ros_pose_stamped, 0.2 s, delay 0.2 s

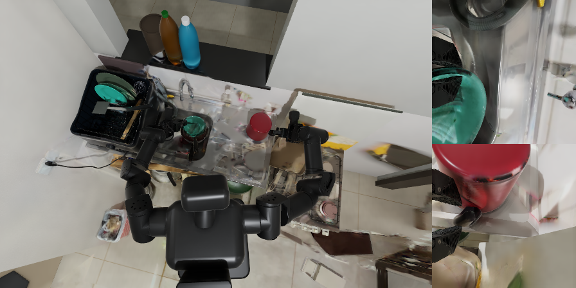R 499 -430 190, 38 19 -91, -11 -96 -25, 32. L 638 163 117, 57 -38 -73, -33 -92 22, 12. Camera 20 -44 1450, 32 0 -95, -3 -100 -1
right_pose: {position: {x: 0.4993, y: -0.4296, z: 0.1895}, orientation: {x: -0.973, y: 0.078, z: -0.184, w: 0.114}}
right_gripper: {position: 0.0318}
left_pose: {position: {x: 0.6377, y: 0.1625, z: 0.1173}, orientation: {x: 0.923, y: -0.121, z: 0.329, w: 0.161}}
left_gripper: {position: 0.0122}

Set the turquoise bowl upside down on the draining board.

right_pose: {position: {x: 0.4852, y: -0.4373, z: 0.2221}, orientation: {x: -0.973, y: 0.078, z: -0.187, w: 0.110}}
right_gripper: {position: 0.0330}
left_pose: {position: {x: 0.6456, y: 0.1627, z: 0.1339}, orientation: {x: 0.921, y: -0.121, z: 0.335, w: 0.159}}
left_gripper: {position: 0.0000}
